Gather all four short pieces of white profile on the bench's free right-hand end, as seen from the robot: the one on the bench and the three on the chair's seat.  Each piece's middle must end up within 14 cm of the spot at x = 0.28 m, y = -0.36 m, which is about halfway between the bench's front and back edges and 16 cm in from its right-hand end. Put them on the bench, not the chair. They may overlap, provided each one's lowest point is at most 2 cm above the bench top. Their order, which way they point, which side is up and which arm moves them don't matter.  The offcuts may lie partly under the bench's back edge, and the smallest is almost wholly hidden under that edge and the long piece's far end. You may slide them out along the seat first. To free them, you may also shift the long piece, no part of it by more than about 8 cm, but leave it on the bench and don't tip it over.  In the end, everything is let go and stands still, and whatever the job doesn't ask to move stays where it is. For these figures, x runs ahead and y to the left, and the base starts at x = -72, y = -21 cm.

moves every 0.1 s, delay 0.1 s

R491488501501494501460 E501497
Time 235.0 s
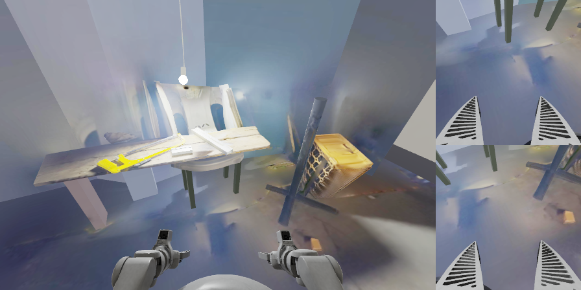C533 R562715348499587549600500500119e552608232 L450713350502586551600498499119e438608230 E500533

R482477501502488502460
R473463500502481502475
R466453500503476502500
R465447501503474502500
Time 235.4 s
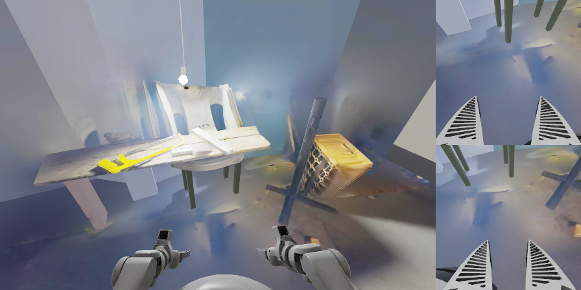C533 R552703350486585550598503521074e560608230 L450713350502586551600498499119e438608230 E500533

R465447500503473502500
R465445503504473502500
R465445504504473503500
R464445505504473503500
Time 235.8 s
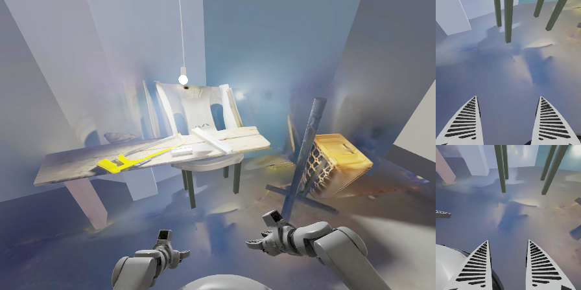C533 R536682350464582544583506556074e579607234 L450713350502586551600498499119e438608230 E500533

R465445506505474502500
R465443507505474502500
R463442508505473503500
R464440510506473503500
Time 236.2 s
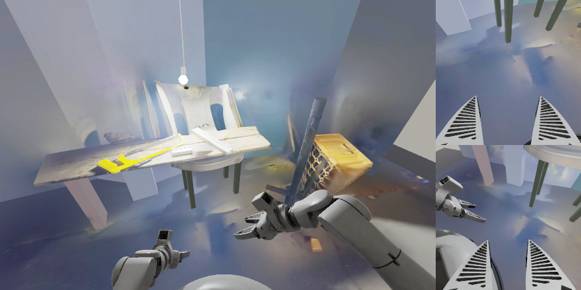C533 R520661349445578530555507583074e594602250 L450713350502586551600498499119e438608230 E500533

R465441511506473503500
R466443510506474503500
R467443511506476503500
R474455510505482502500
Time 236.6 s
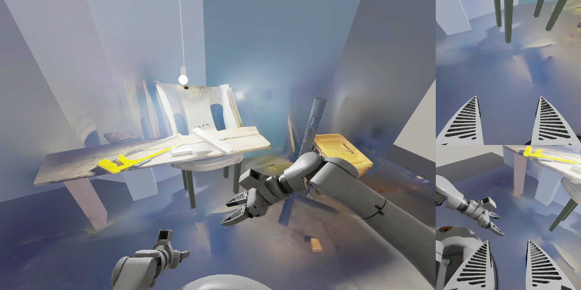C533 R504640350433574511520504598074e600593270 L450713350502586551600498499119e438608230 E500533

R481465509504487502500e503477536
R490482505502493501500e505484520
R501491509
R500498503
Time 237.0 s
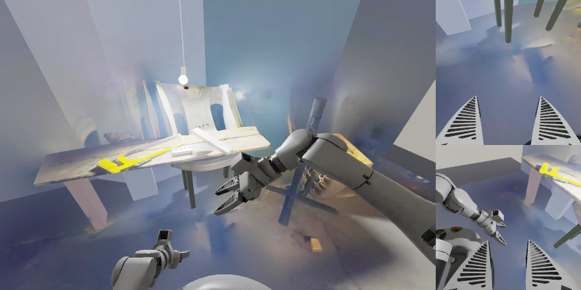C533 R498629352431572503504500600074e600587283 L450713350502586551600498499119e438608230 E500533

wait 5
B505500502
B510499504
B515499505
B519499506
B521499507
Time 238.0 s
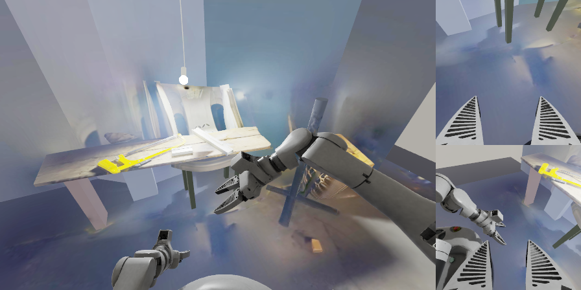C533 R499629353431572503504500600074e601587284 L452713350502586551600498499119e440609231 E500533

B522499507
B522498507
B522498506
B522498506
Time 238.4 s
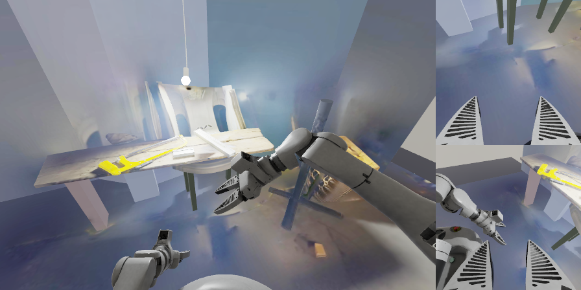C533 R496627356431572503504500600074e599585287 L449711353502586551600498499119e437607233 E500533

B522498507
B522498507
B522498507
B522498507
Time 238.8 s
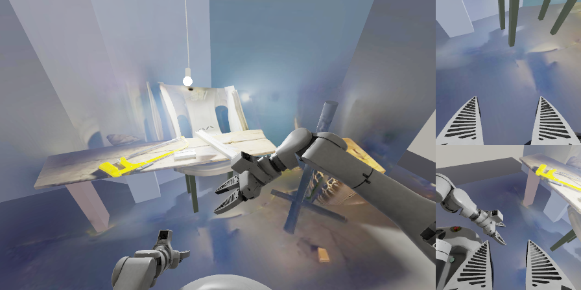C533 R500628352431572503505500600074e601586282 L452712350502586551600498499119e439608230 E500533

B522498507
B522498507
B522498506
B522498506
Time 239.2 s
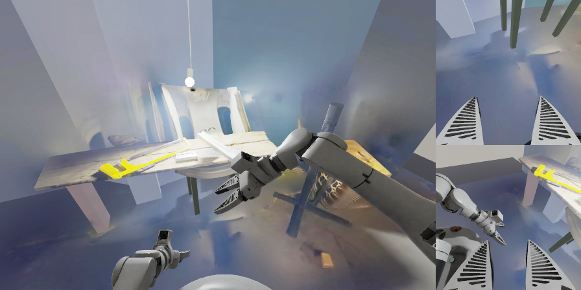C533 R499629353431572502503500600074e601587284 L451713349502586551600498500119e440609230 E500533

B522498507
B523498507
B523498507
B523498507
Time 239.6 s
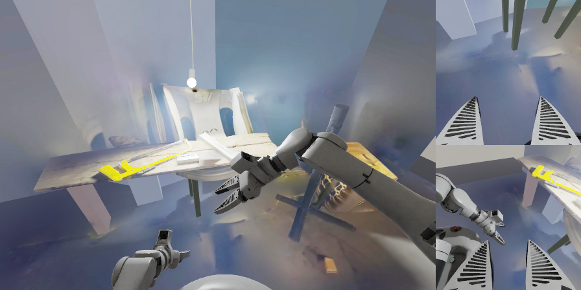C534 R500630353431572504506500600074e601588282 L453715352503586551600498497119e438610232 E500533

B522498506
B522498506
B522498507
B522498507
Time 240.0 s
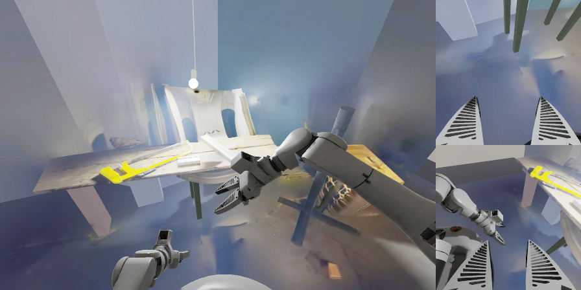C533 R497628354431572503505500600074e599586284 L450713352503586551600498498119e436608232 E500533

B522499507
B522499507
B522499507
B522499507
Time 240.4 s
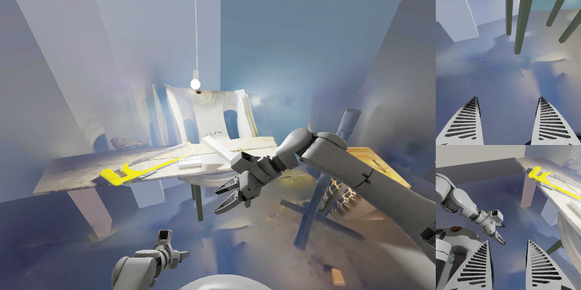C534 R500628349431572503504500600074e602586280 L452712347502586551600498499119e440608227 E500533

B522499506
B522500506
B522500507
B522500507
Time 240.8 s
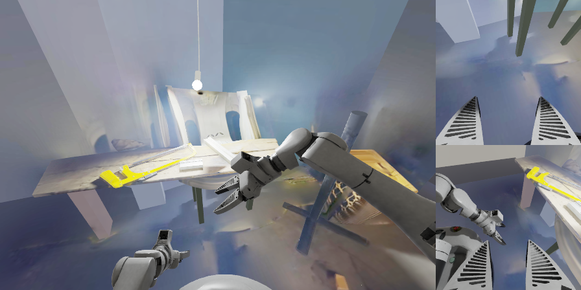C533 R499625355431572503504500600074e601583286 L451710352502586551600498499119e439605232 E500533

B523500507
B523500507
B523500507
B523500507
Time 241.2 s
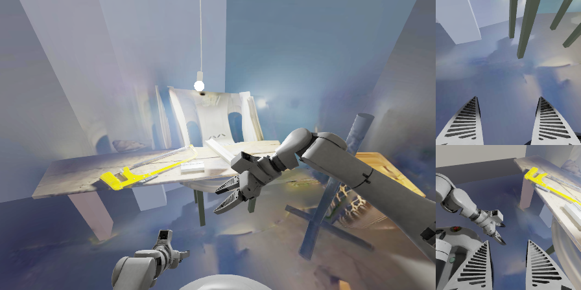C533 R504629352431572503504500600074e606587283 L456713349502586551600498500119e444609229 E500533

B522500507
B522501506
B522501506
B522501506
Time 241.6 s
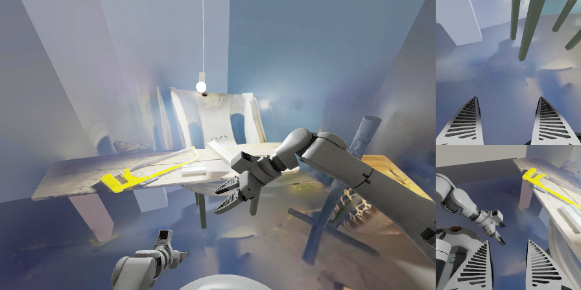C533 R500628353431572503505500600074e602586283 L453713350503586551600498499119e440608231 E500533

B522500507
B522500507
B522500507
B523500507
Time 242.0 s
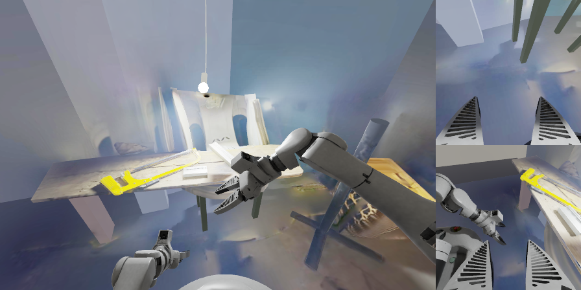C533 R502630356431572503504500600074e604588287 L454714353502586551600498499119e442610234 E500533

B523501507
B523501507
B523501507
B522500507
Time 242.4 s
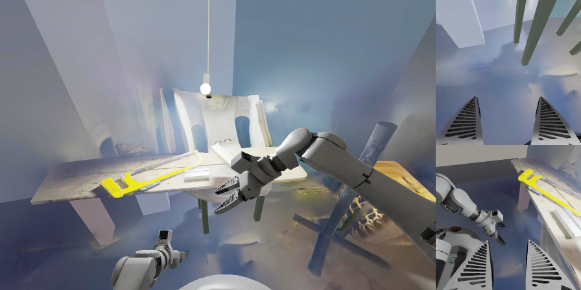C533 R498629354431572503505500600074e600587284 L451713352503586551600498498119e438609232 E500533

B522500506
B522500506
B522500507
B522500507
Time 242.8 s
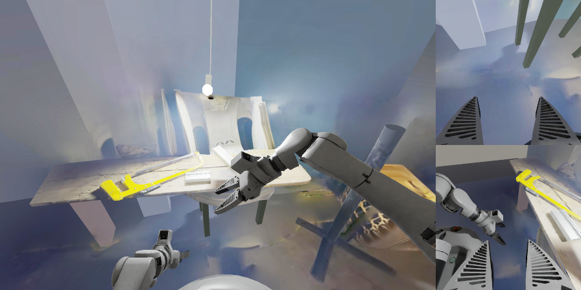C534 R497628353431572503504500600074e599586284 L450713350502586551600498499119e438608231 E500533

B523500507
B523500507
B523500506
B523500507
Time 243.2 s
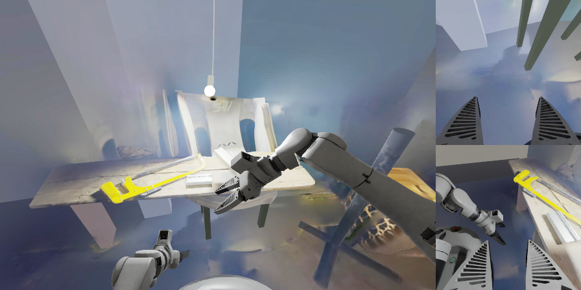C533 R499628354431572503504500600074e601586285 L451713351502586551600498499119e439608231 E500533

B522501507
B522501507
B522501507
B522500506
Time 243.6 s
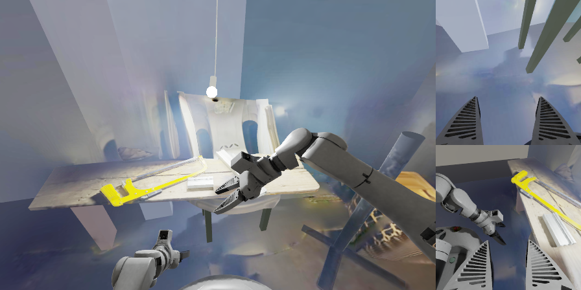C534 R497629353431572503505500600074e599587283 L450714351503586551600498499119e436609231 E500533

B522500506
B522500507
B523500507
B523500507
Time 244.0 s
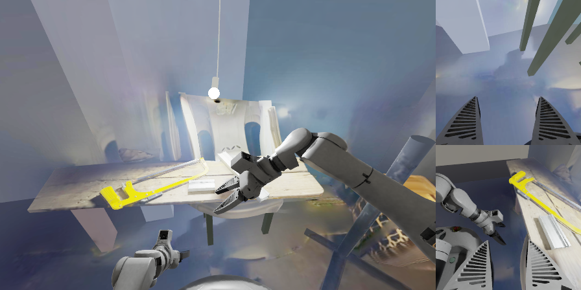C533 R497628353431572503505500600074e599586283 L450713350502586551600498499119e437608230 E500533

B523500507
B523500506
B522500507
B522500507
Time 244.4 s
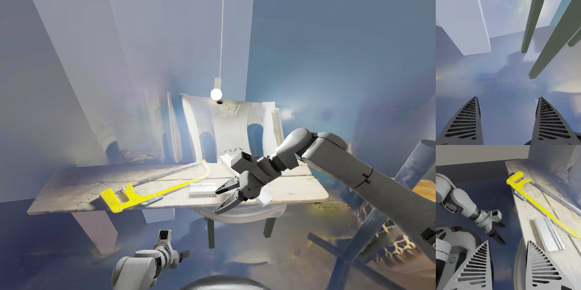C534 R499630353431572503504500600074e601588284 L451714349502586551600498500119e440610230 E500533

B522500507
B522500507
B523500506
B523500506
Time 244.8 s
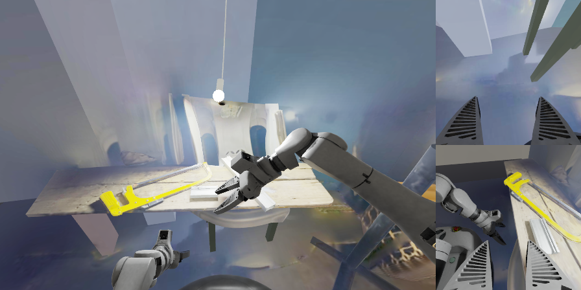C534 R497629353431572503505500600074e599587283 L450713351503586551600498498119e437609231 E500533

B523500507
B523500507
B522500507
B522500507
